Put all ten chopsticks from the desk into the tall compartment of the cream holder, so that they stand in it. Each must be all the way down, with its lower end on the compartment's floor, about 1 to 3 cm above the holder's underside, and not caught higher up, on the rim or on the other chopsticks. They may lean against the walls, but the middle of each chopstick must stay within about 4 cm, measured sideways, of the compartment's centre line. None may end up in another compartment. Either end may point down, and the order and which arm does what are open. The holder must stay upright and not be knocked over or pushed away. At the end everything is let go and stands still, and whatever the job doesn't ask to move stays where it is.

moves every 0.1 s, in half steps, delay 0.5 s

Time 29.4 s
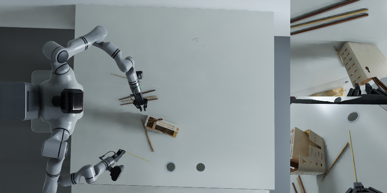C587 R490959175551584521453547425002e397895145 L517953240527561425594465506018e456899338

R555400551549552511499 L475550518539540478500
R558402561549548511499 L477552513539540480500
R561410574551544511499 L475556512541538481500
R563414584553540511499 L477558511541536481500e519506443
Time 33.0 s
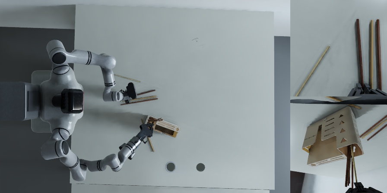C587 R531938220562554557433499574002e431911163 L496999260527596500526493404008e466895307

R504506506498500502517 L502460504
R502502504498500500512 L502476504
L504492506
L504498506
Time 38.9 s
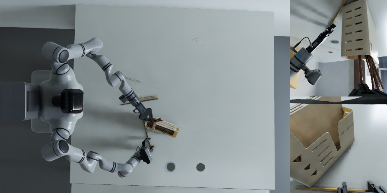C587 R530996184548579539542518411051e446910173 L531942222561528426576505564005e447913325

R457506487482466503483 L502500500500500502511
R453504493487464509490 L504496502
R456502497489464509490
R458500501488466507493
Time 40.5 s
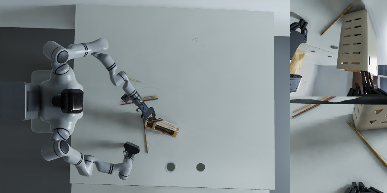C587 R502999181513594532591501459004e441910169 L534949223559531426575511565018e454907325

R498478494
R498496496
hold
hold
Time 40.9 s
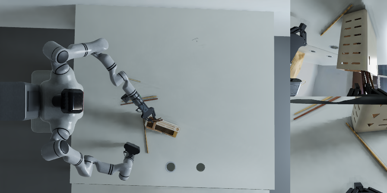C587 R502995180514594531591501459000e440910168 L534949223559531426575511565018e454907325

hold
R502498500498502500540 L487498509510508495500
R506494500498504502540 L473496518521514491500
R514490501498506502540 L460500540543526479500
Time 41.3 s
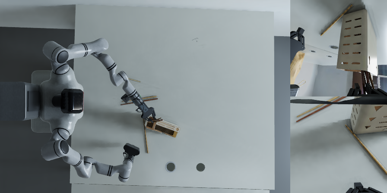C587 R502992180514594531591500459000e439910167 L534949223559531426575511565018e454907326

R522486501496510502531 L443508552558538472500
R524486501494512504518 L452518559564546466500
R526486502494512504507 L457524555564550464500
R526488502496512502500 L469528548562552464500
R526488502496514502500 L470536538560554464500
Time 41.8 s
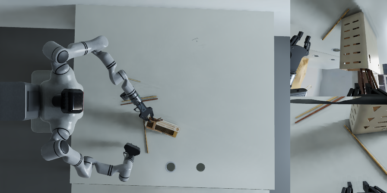C587 R503991180514594530590501456035e440910167 L529948224554537424581500558018e455904329

R528492500496516500500 L478542529556556465500
R530496502498516498500 L477554523556558467500
R526502504500518498500 L483560519556556471500
R528504504502518498500 L479568513558558472500e521488413
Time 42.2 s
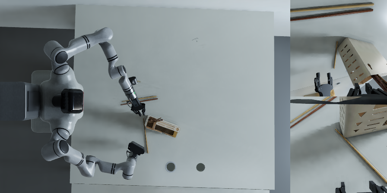C587 R507989180514596526585502448059e444908168 L515954233538560430591461516018e464886337

R526508504502516496500 L475572512561558476500e509516411
R528508504502516496500 L463586522563552484500
R524512505506516496500 L465576520559548488500
R524510503506514494500 L465568518558544492500e478550399
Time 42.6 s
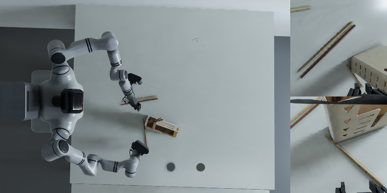C587 R513988181516596523578502437059e447907170 L509967241529580447572446458018e473869326

R516508503504510496500 L469552516544530497500e476554431
R508506504502506498500 L467538512528518500500
R506502502 L486518507514508499500
L496506500
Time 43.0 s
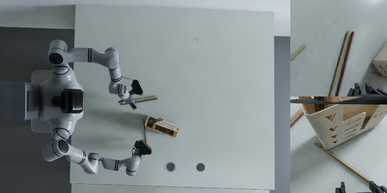C587 R518990181521595522569502428059e448907172 L505982246527593476536467413018e476869306

hold
hold
hold
hold
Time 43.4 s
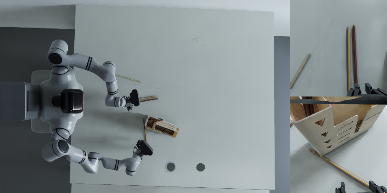C587 R521991182525594523565502424059e448908173 L500991249527596497516492402018e472877292

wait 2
R510508507 L502510502
R519518517 L502520502
R521520519 L498524500
R517520515 L498526498e489544515
R511516509 L498520498e489544521
R504512506 L494518508
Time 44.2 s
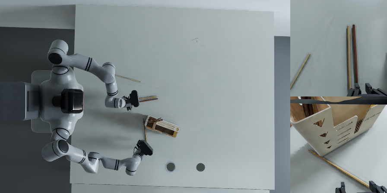C587 R521992182525594523564502424059e449907173 L500992249527596498516494402018e471878291

R492510500500496500500 L498512500500500500494
R482508501502492500500 L500510500498500500494
R466506498502486500500 L498510500498500500492e491528515
R452504497500482502500 L500506502500500500495e491530517
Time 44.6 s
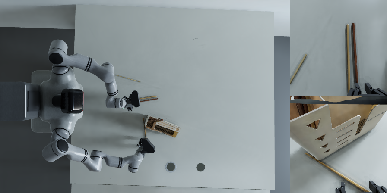C587 R524996184525594523565502424059e453905176 L501996249527596498516493401018e470883291

R453504493500480504487 L496506508502500500490
R463504490502480502487 L498502504500500500493
R471500490502480500483 L496488502
R467502492500480502489 L496474502
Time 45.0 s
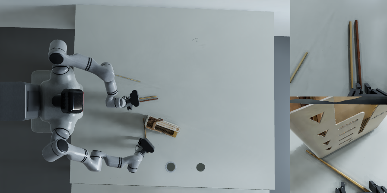C587 R523997184525594524568501427059e452906175 L500998249527596497516493402011e468887293

R468502496500480502487 L502462502e509492519
R468502500500478500491 L502458502e509490519
R468500502500478500490 L502478508
R466502504502480502493 L506492504
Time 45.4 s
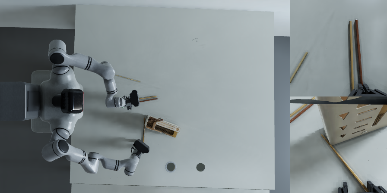C587 R515998183520594528579501438046e448908173 L499999250527596498516493401005e468889295

R472502506502484502494
R476502505500486502500
R484502505500498500488
R490504505500510498489
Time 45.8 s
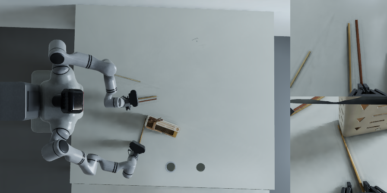C587 R509998182516594530588501452030e446908171 L498992250526596497516493401005e469887298

R490508503500508498490
R492508502500502500495
R498504500500500500489
R498502502500498500492
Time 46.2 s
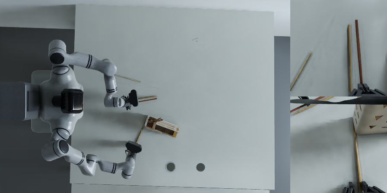C587 R504998183512594532592501462021e444909170 L499992250527596498516493401005e470887298

R492490504
R484478505
R478470501
R478466499
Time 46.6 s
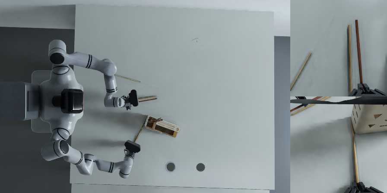C587 R503999183515594531591500458006e441911170 L499992250527596498516493402005e470887298

R486480499
R492496498
R496500500
hold
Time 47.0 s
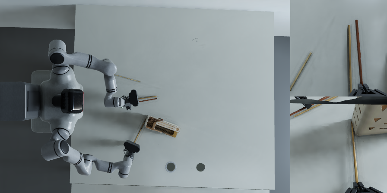C587 R502995183515594531591499458005e439912169 L499991250527596498516493402005e470887298

hold
hold
hold
hold
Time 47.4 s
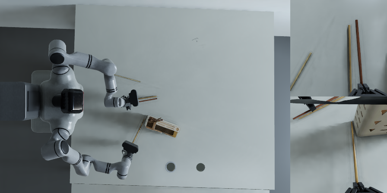C587 R500992183515594531591500458005e437912169 L499991250527596498516493402005e470887299

L502484494490492503496
L503468486480484503496
L509438477464470508496
L512416467451460513496
L518402471449454519496
L516400471449454525496
L514396465450454529496
L512396465450454531496e482514559
L512394463452456535496e481518545
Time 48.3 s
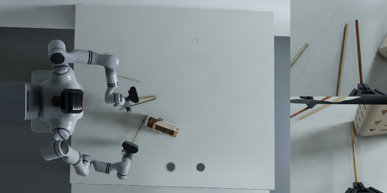C587 R500992183514594531591500458005e437912168 L498981244523595481532474409005e472884308

L508400465456458539496
L512394461456460539496
L514392461456462539496
L524392462456460541496
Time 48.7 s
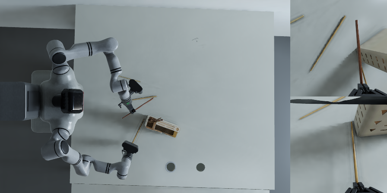C587 R500992183514594531591500458005e437912168 L501958235518586452566454441005e471882324

L530392464456460541496
L548400471454458535496e484534497
L563408476452456531496e480546493
L576448491455458521496
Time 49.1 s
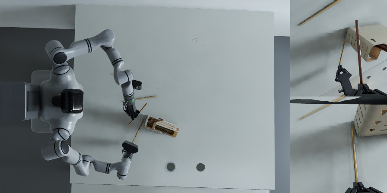C587 R500992183514594531591500458005e437912168 L504935226514570430591462481004e468885330

L588470505460458506496
L571498514474468502496
L545506509484482497496
L522508505492490498496
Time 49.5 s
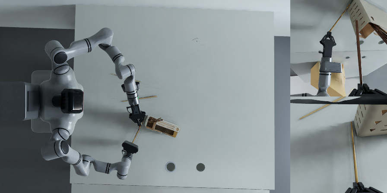C587 R500992183514594531591500458005e437912168 L514912219523548415597490520004e466889331

L504504500
hold
hold
hold
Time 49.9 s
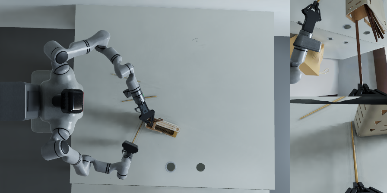C587 R500992183514594531591500458005e437912168 L529906221543529414589502545004e460898330

L498514498
L498528498
L498552500
L498566498
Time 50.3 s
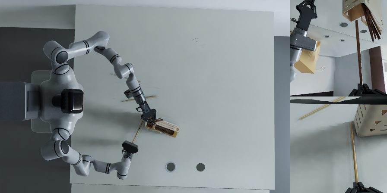C587 R500992183514594531591500458005e437912168 L531906221546527415588502548004e459900330

L496576498
L496576496
L496578496
L494576496
L496572496496500506496
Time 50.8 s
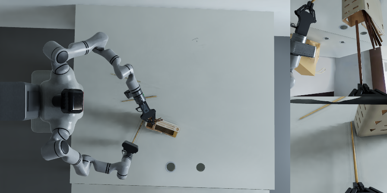C587 R500992183514594531591500458005e437912168 L531914221546527415588501548004e456904329

L496572494496500506496
L500564496495500510496
L504558498493500514496
L506536498495502510496
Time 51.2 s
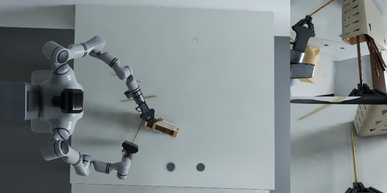C587 R500992183514594531591500458005e437912168 L530930221546527415588500548004e451910324

L502522494494502508496e519488489
L504510496496502504514
L508504506498498504514
L504500502500500502511
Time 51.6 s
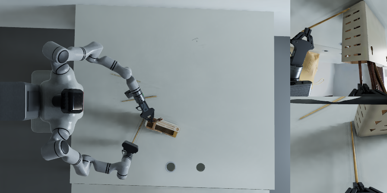C587 R500992183514594531591500458005e437912168 L532945222545527415587505548004e448914318

hold
hold
hold
hold
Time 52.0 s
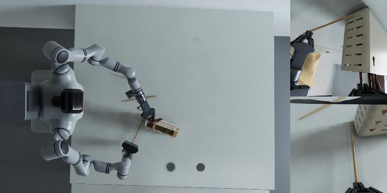C587 R500992183514594531591500458005e437912168 L532950221543527414587511547011e450912314

R502484506500490492496 L499494510508504496500
R507468512501478484496 L495488518515508491500
R511442519500460470496 L494484536531514480500
R517418523497446456496 L491484549544522473500
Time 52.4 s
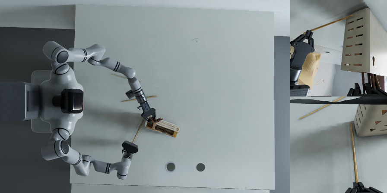C587 R500992183514594531591500458005e436912168 L532950221543528414587511547017e451912315

R522406527495442452496 L491490557550528467500
R526402526493442450496 L489498555552534465500
R532396526491442448496 L479514547552538467500
R534394524489444447496 L476522540550538467500
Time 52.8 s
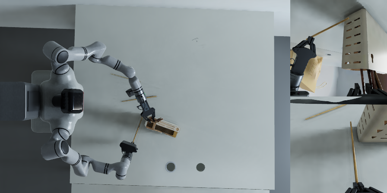C587 R502984186521592534596487476005e433913167 L529948223538535414591501541017e454908321

R540392526485448445496 L470536534548540469500
R544390525483450445496 L468542530548542469500
R546390529478452443496 L464552526546544471500
R548388529478454441496 L465558522546546471500
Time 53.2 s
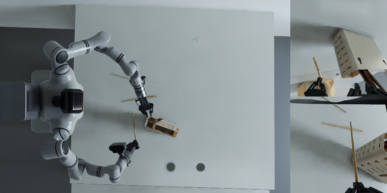C587 R507966192535584542588455515005e428912163 L526948232530554422595472517017e460898331

R548392531474454441496 L463564522547544475500
R550392531472456442496 L459564517545544477500
R548396537470456438496 L457568515545546479500e513504449
R546402537468460438496e532488506 L457568515547546481500e508508439
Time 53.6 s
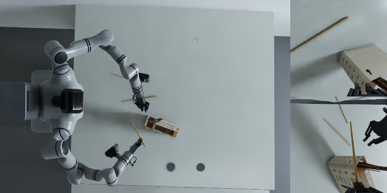C587 R515943198549572550549430552005e429909158 L519956239523574437585453475017e466889331

R539418542466462436496 L455570521549544483500
R535430546462462434496 L455566521549544485500
R521460545462466440496 L461558522547538489500
R511478545465472444496 L461552520544536491500
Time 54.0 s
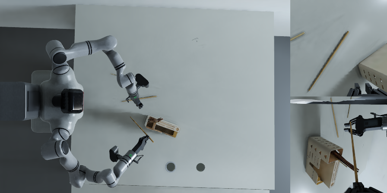C587 R525921204559559556495434575005e433905155 L511971245521589459561455434017e470885324

R500502534476482461496 L471536514532526494500
R495510524485490477496 L476522507522516497500
R497508510491496489496 L490510505512508497500
L494504496
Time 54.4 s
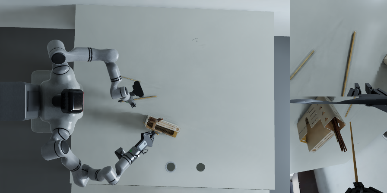C587 R532905213567544560447472580005e437904157 L503985252523596487532480407017e471887311

R504500498
hold
hold
hold
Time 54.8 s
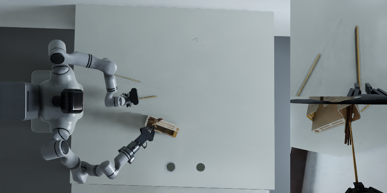C587 R532905220569538562433501574005e435908160 L498992255526597504516499401017e469888299

hold
R500512498500500502496 L500510500
R498526498 L502520500
R496550498502500504496 L498526498
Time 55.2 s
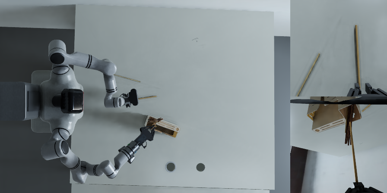C587 R532905220569537562433502574005e434909161 L498992255526596504515500401017e469889298

R496568496504500504496 L496526498
R496576496 L496520498
R496576498 L498514496
R496576500 L498510498498502500494
R496576500 L498510498498502500494
R496574500 L500508498500500502492
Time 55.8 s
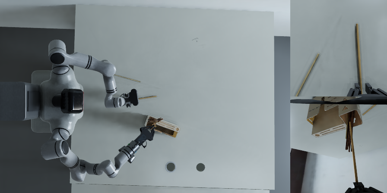C587 R532913219569538562433502574005e431911163 L499996255526596505515501401018e468890297

R496572502 L500506498
R504564506498502506496 L496502494498500500490
R511554511495502510496e514496497 L496502496498500500494
R513534511494500508496e517492489 L496488500
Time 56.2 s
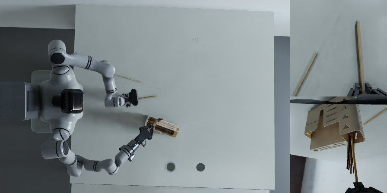C587 R531929219569538562433501574005e425916168 L498998255526596504514500401014e467892296

R510524505494500506496 L496472500
R506512504496500502514 L498462500
R502506504498500500514 L498460502
R502502500500500500510 L500476502
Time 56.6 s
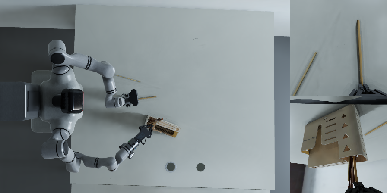C587 R531944219568541561433500574005e423918172 L498999255526596504514501401004e466892296

Re503494490 L504492502
Re501494490
hold
hold
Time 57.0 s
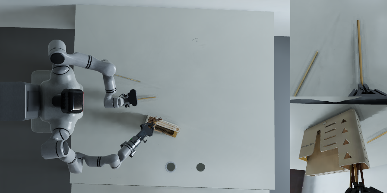C587 R533949221566545560433499574011e425917171 L497994254526597504514500401004e468890298

hold
hold
R492492493500498502500 L504482494490492503497
R485484483502496504500 L507466486482482505497
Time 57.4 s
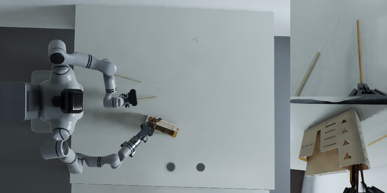C587 R533949221566545560433500574017e425917170 L497992255526597504514500401004e469888299

R472474464504492506500 L517436481471468512497
R461468450504490506500 L516412471461458518497
R458470436504490506500 L524400474459450523497
R458474432504490508500 L520396471460450527497
R463480426504494506500 L516394469462450528497
R467486424502496504500 L514392469464450530497
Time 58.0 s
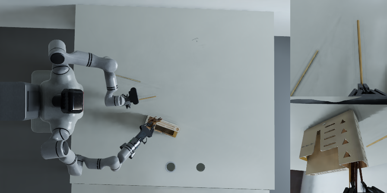C587 R531946219564545562431497573017e425915167 L497986251522597496524491403004e471886303

R469494420 L512390467464452534497
R475496417 L512388467466452534497e497494522
R477502415 L510388467468450536497e497498516
R481504415498504498500 L506392466468452536497
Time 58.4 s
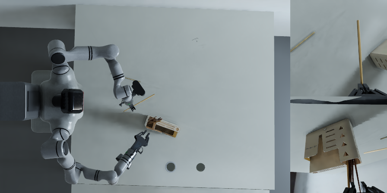C587 R522940206557545568427491568017e423910158 L501964243510595471559471425004e473880315

R483506417496506494500 L512390463466454536497
R483508417496508494500 L516388463464454534497
R483508419496510494500 L530396462460450531497
R485504425494512494500 L540402462457448525497
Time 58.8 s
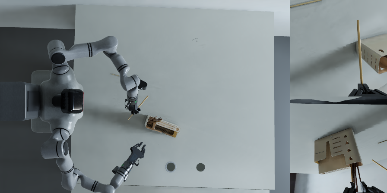C587 R517939189556546569426490567017e421905151 L503939234502586448588474461004e473877321

R489504445494508496500 L558432470455448513497
R492502462496506496500 L575458475452452499497e459592517
R497498484 L579500485457460491497e446612497
R500500494 L571524486463468484497
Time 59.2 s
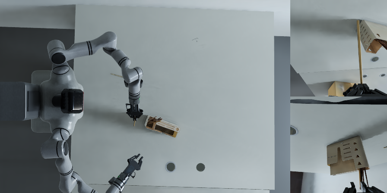C587 R513941171561545565429495570017e420901148 L506915226504570428600495500004e473877325

L552528491475478487497
L532522494483488491497
L516510497492494496497
L502506498
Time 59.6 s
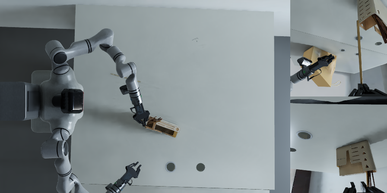C587 R511942161566546560433499574017e418900146 L520902220529543415593507535004e467888329

hold
hold
hold
hold
